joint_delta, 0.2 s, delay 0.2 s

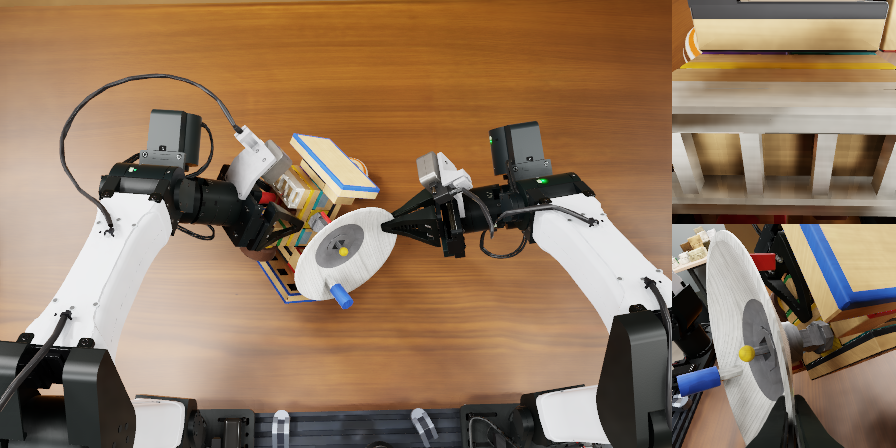R joints 8 92 53 -33 -76 -54, 263 -44 186, -8 97 -23, 95 0 -30, 4. L joints -4 89 60 -45 45 35, 296 100 152, 12 -73 -67, -77 -50 40, 63. Camera 33 30 903, 31 0 -95, -2 -100 0

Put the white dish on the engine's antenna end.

R502526502552571528496 L481490493486591504489
